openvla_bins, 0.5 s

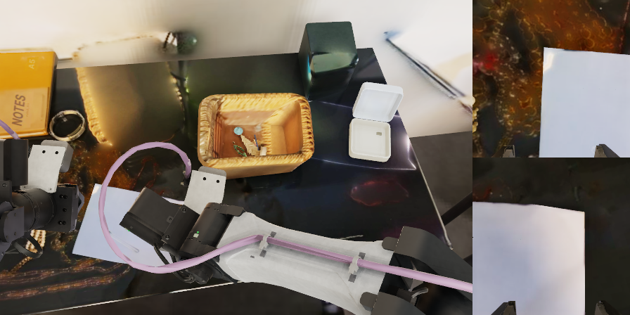R -71 106 774, -13 -5 99, 97 20 13, 34. L -275 69 774, 13 -3 99, 99 7 -13, 35. Camera 834, 5 -45 -89

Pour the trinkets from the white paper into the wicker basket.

149 134 81 127 129 128 141 102 127 83 128 128 127 142
